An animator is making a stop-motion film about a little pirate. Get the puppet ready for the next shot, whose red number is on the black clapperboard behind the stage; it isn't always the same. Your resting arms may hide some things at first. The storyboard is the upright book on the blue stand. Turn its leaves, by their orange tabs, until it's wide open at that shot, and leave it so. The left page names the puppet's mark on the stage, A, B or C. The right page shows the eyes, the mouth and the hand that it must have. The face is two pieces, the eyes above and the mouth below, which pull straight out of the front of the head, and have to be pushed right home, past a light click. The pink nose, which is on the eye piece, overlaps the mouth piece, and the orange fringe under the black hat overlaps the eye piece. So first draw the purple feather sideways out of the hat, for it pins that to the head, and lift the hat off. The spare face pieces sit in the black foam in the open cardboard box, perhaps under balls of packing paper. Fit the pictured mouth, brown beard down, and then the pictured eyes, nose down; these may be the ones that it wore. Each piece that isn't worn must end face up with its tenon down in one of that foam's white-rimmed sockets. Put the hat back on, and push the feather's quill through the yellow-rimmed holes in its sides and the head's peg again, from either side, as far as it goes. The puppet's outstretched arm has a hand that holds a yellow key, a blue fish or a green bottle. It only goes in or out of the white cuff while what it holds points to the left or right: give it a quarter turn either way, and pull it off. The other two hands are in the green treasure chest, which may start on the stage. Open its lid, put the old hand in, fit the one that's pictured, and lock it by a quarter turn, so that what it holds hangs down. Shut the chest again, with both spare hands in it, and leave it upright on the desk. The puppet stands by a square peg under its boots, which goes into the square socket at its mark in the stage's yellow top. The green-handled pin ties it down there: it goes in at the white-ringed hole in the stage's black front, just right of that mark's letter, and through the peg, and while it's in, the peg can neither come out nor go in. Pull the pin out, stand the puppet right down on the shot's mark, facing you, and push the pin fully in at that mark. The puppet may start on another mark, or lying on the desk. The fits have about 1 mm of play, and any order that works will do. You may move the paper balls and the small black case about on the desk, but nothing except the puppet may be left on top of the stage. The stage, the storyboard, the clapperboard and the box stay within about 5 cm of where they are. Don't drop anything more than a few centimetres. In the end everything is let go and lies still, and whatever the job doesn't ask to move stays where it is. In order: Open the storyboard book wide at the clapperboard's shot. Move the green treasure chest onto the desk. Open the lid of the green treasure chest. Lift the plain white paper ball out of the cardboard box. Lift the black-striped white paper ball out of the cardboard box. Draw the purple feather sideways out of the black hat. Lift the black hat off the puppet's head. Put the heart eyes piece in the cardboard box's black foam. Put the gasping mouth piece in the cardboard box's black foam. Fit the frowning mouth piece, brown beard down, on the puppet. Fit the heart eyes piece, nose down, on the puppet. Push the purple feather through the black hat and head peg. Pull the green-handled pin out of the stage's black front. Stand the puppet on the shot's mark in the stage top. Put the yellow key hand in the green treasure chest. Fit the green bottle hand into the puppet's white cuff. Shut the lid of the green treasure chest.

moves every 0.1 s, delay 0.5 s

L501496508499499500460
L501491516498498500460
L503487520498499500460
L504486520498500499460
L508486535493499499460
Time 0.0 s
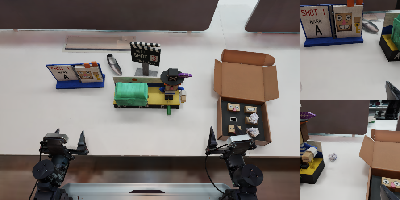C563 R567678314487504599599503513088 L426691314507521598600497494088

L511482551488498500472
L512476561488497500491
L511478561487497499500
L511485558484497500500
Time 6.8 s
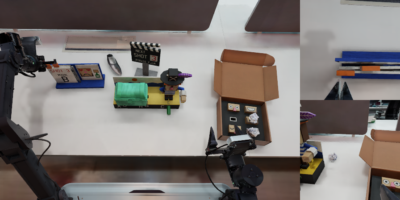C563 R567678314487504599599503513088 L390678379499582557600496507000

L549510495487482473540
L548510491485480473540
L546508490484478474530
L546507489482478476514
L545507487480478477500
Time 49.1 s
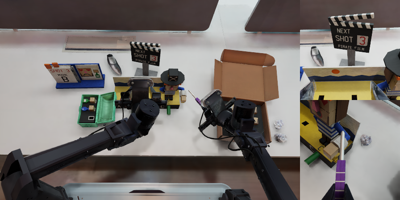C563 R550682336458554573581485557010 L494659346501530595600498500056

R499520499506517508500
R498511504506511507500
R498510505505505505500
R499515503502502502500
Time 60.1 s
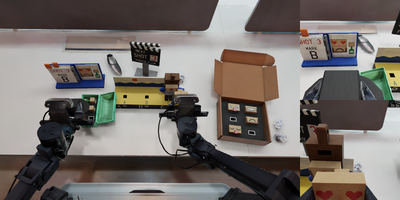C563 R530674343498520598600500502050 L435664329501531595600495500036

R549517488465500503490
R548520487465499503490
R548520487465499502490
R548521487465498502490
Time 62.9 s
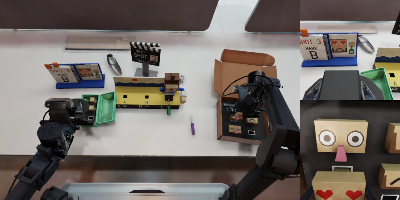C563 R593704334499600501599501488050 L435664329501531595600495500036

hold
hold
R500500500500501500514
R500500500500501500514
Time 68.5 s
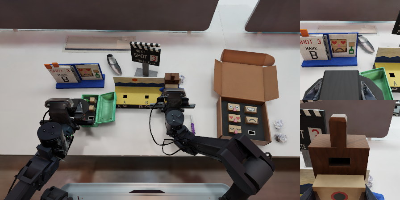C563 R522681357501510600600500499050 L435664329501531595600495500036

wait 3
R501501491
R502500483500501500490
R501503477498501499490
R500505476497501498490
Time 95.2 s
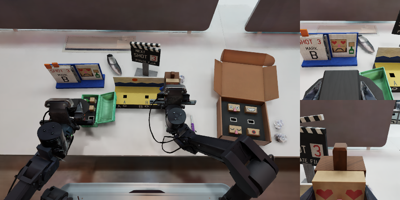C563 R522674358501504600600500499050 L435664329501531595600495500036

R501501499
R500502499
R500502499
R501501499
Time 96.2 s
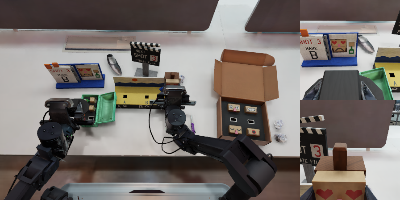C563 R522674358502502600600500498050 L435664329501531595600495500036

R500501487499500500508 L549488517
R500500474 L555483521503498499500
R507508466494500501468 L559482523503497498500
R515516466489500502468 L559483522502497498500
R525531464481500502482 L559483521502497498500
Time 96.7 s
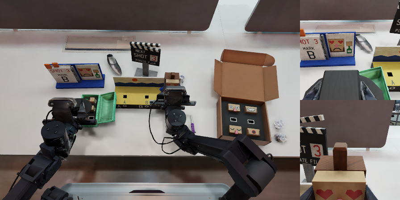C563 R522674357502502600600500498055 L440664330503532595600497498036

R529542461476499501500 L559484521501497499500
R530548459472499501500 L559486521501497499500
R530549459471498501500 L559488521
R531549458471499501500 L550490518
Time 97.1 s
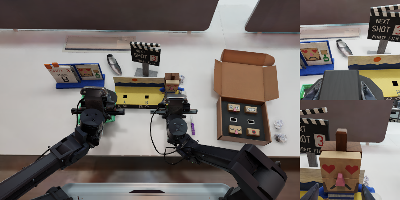C563 R522675349500506600600498500047 L460661338504532595600498497036

R531549457471499501500 L541491514
R527543462475499501500 L520495507
R522536468478499501500 L504498502
R512520482487500501500 L496498500
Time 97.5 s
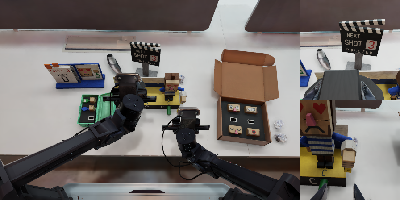C563 R535689332499536593600499501029 L488655348503530595600497498036

R504508492494500501500 L496497501
R500502499 L497498500
L497498500
L498499500
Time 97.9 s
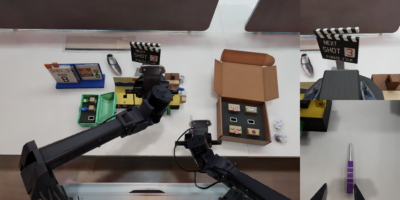C563 R545703319498562579600499502029 L503653353503530595600497498036

L499499500
hold
hold
hold
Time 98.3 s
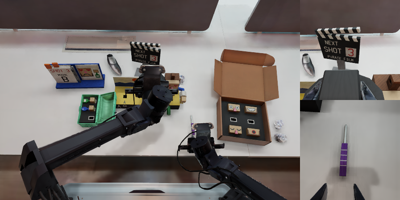C563 R548708314498570571600500503029 L502653353502531595600497499036

hold
L511501505499500500500
L522502510498501501500
L529505512
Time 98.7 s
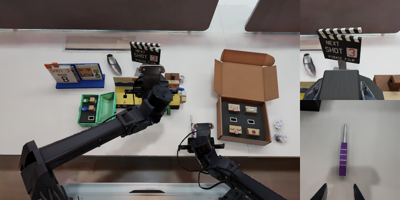C563 R549709314498571571600500503029 L502653353501531595600497500036

L530507511497502502500
L531505511497502501500
L530505511498501501500
L528506509
L524508508499501500500
L514510505
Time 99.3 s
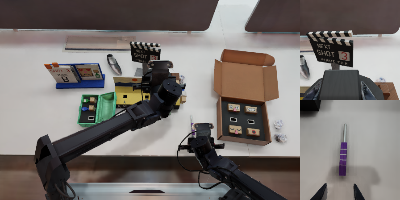C563 R549709314498571571600500503029 L510653357501532595600498500036

L505511502500501499500
L502511500
L502511500
L502509500
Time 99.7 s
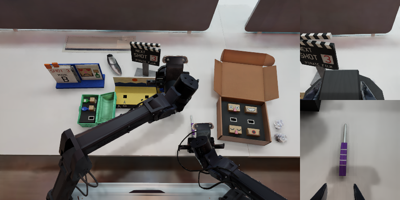C563 R548709314498571571600500503029 L521654362502533594600498499036

L501509500
L501510499
L501511499500501500500
L501505499
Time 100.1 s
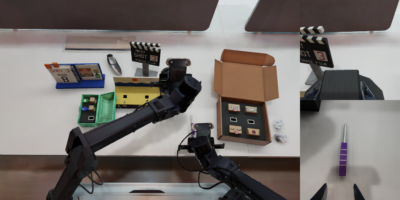C563 R548709314498571571600500503029 L523660363502534594600498499036

L500504499
L500504498
L501504498
L501504499
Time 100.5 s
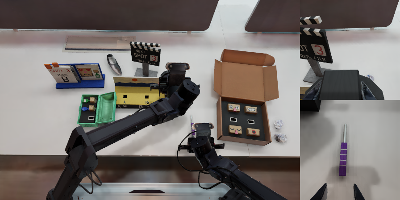C563 R548709314498571571600500503029 L523664363502534594600498499036

L501504499
L501504498
L501504499
L501503499
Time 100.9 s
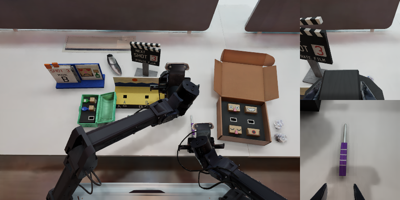C563 R548709314498571571600500503029 L523664363502533595600497499036

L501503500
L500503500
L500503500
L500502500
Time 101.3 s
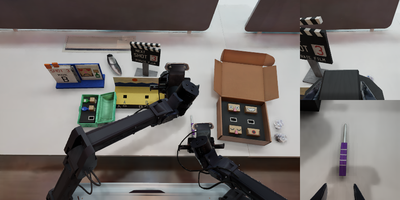C563 R548709314498571571600500503029 L523664363502533594600498499036

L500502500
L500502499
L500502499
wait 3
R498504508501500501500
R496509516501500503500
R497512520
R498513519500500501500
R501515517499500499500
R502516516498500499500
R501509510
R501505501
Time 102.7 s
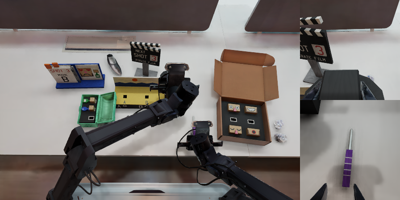C563 R548711318497571571600503501029 L523664363502533594600498499036

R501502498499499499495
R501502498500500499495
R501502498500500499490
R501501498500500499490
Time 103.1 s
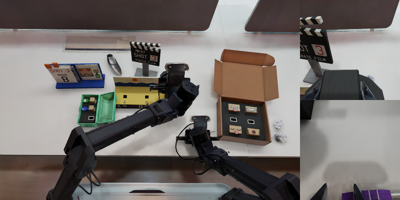C563 R548716324498571570600503500029 L522664363502533594600498499036

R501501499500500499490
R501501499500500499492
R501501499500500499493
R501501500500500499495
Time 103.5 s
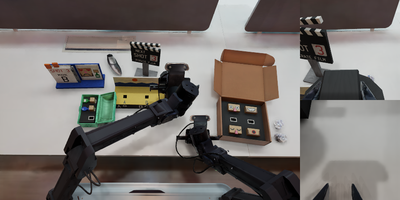C563 R548717325498572570600503500023 L522664362502533594600498499036

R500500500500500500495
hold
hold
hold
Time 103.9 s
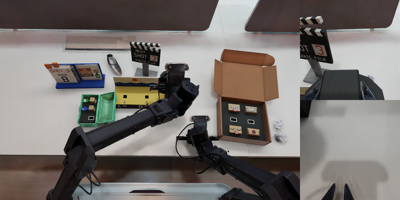C563 R548717324498572569600503500008 L522664362502533594600498499036

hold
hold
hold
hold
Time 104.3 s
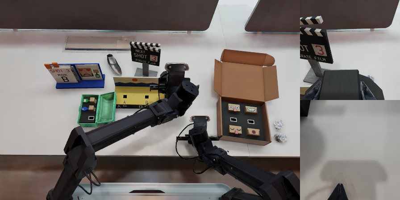C563 R548717324498572569600502500000 L522664362502533594600498499036

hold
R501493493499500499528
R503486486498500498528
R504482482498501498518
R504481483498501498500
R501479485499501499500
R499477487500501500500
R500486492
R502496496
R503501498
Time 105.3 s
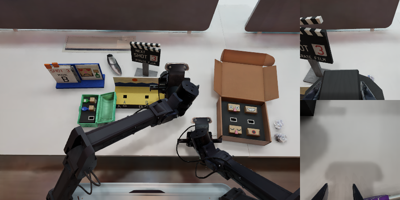C563 R549711320498572569600502501027 L522664362502533594600498499036

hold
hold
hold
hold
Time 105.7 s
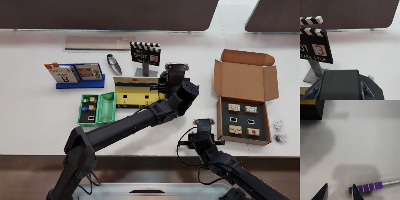C563 R548704316498572570600502501027 L522664362502533594600498499036

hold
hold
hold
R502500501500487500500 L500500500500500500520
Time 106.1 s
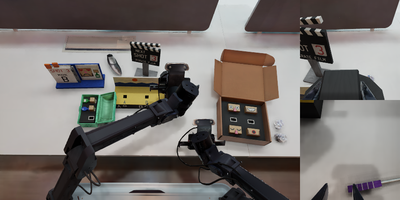C563 R548705316498572569600502501027 L522664362502533594600498499036

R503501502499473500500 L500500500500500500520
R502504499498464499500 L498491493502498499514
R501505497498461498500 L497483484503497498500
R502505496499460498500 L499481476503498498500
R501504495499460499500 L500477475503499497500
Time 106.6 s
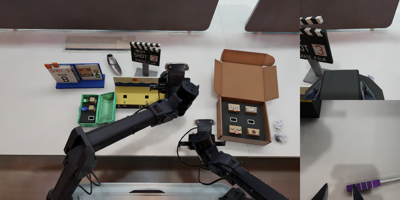C563 R549705316498572569600502502027 L523665362503534594600498498039

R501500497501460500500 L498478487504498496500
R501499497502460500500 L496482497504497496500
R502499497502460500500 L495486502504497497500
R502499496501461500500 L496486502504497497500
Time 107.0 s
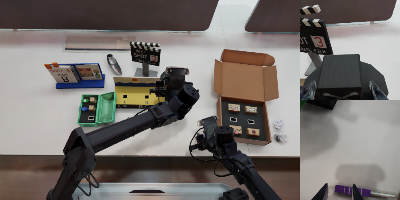C563 R553706316474575561593502537027 L523668358502537593600501497055

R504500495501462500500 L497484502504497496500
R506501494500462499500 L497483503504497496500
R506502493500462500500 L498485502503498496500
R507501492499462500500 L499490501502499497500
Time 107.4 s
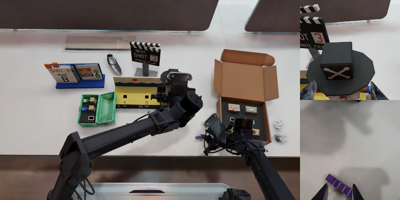C563 R557707317452577542568503573027 L524666352504537593600501495055

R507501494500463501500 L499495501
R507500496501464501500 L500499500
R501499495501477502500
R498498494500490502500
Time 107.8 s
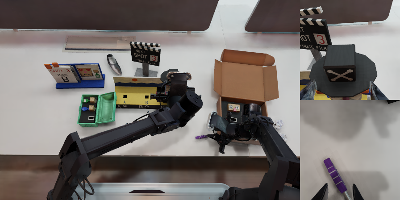C563 R562708318441579517530502595027 L523664353503535593600500497055

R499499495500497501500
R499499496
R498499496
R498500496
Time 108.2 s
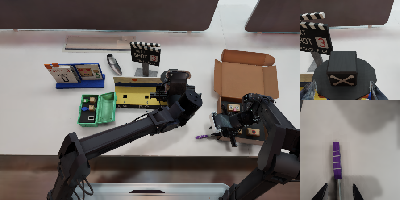C563 R565709319440580492487501599027 L523662353503534594600498498055

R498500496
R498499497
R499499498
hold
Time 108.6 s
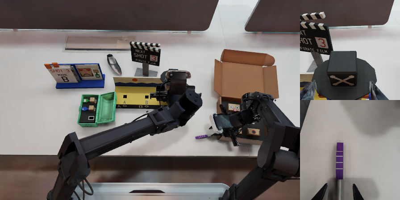C563 R565709318440579490482500598027 L523662353503534594600498498055

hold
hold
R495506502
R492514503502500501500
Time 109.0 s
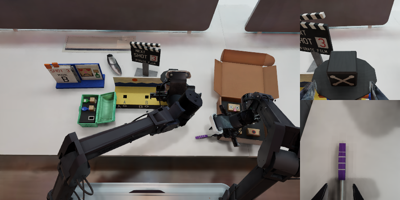C563 R565709317440579489482500598027 L523662353503534594600498498055

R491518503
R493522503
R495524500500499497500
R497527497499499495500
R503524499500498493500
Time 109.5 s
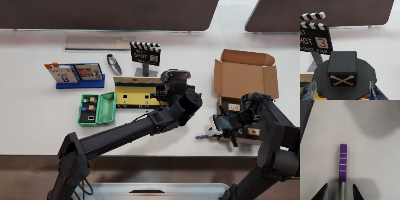C563 R564710317439578488481500598027 L523662353503534594600498498055

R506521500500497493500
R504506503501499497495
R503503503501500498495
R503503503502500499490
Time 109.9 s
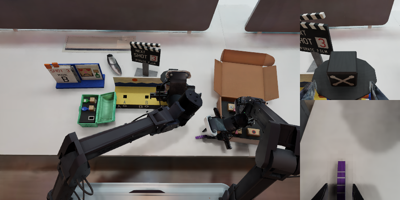C563 R558712316434575489483500599027 L523662353503534594600498498055

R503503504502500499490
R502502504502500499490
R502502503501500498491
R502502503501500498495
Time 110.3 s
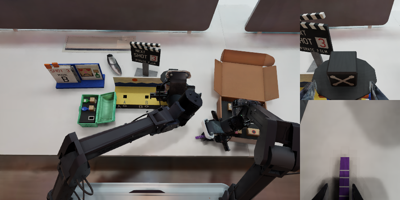C563 R559718315438578486481503598025 L523662353503534594600498498055

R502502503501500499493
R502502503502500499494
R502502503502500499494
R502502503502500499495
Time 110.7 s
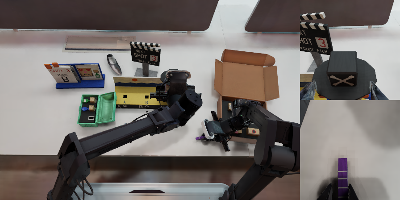C563 R559718315438577486481503598016 L523662353503534594600498498055

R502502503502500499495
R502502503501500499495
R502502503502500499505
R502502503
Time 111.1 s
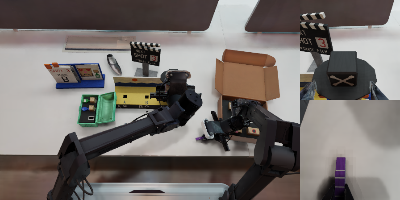C563 R559718315439578486481503598010 L523662353503534594600498498055

R502502503
R502502503
R502502503
R502502503
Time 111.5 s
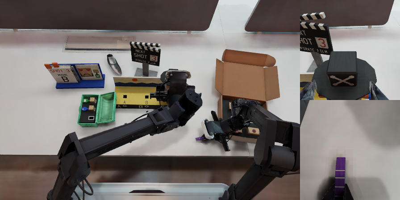C563 R559718315439578486481503598010 L523662353503534594600498498055

R502502503
R502502503
R502502503
R502502503
R502502503
R502502503
R502502503
R502502503501500499519 L507503489498511503494
R502502503501500499519 L514507478496522505494
R500489498500500499511 L520512471494529507488
R497477492497500500500 L522517468493532508488
R497465496499506504540 L522525468493532509488
R497459500501512508540 L522528467493533509488
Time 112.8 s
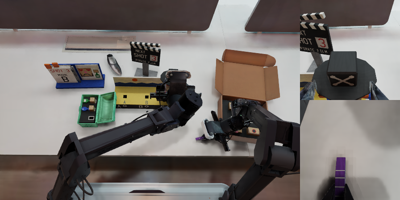C563 R559718315438578487481502598013 L523662352504534594600498496055

R502461504503521512528 L522530467494533509491
R505463506505526514509 L521532466494533508495
R508466506505529515500 L520535467494533508500
R508466507506529516500 L519538466493533508500
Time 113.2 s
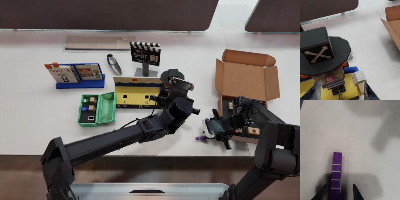C563 R560715317441580490481499598034 L528667342531544584593504463040

R508466507506529516500 L520542465493533508500
R508465507506529516500 L519550464493533509500
R509466508507529515500 L517554467493530508500
R510467508507528516500 L517553470494527507500
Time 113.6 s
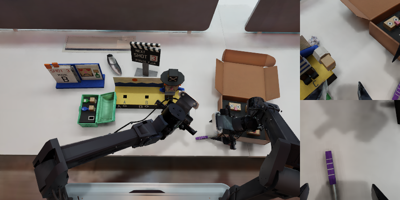C563 R565703319436576512508491599069 L535679329556556561570507429030

R511467508507528516500 L519544482496518505500
R512467508507529515500 L523533492498510502500
R512467508507529515500 L516516496499505500500
R514468508507529515500 L508506496499503499500
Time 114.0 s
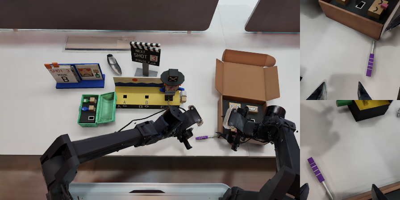C563 R571693322438565543546486588069 L542693318569565532538504408030

R515469508507529515500 L504501497
R515469507508528515500 L503501497
R513470506508527515500 L502502497
R511472506507526515500 L502502497
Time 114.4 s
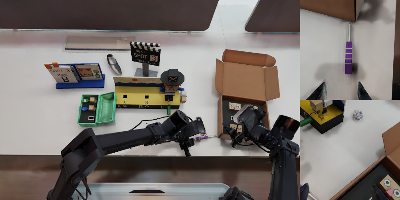C563 R577683325453553571577486562069 L547709313569571516521502402030

R506483504504516511500 L502502497
R501493501501506506500 L501502498
R496499499500499503500
R494499499500498502500
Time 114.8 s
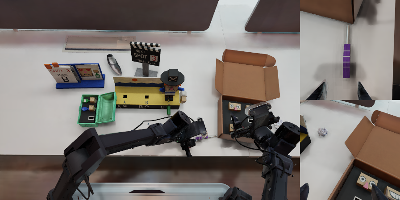C563 R584673328478540589596493527069 L548709313569570515520501402030

R494499499500497502500
R494498500500497502500
R494499500500497502500
R497499500
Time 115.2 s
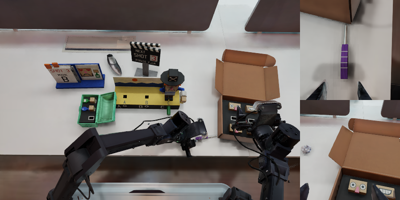C563 R588668330494535594600501506069 L549709312570570514519501402030

R498498500
R499498500
hold
hold
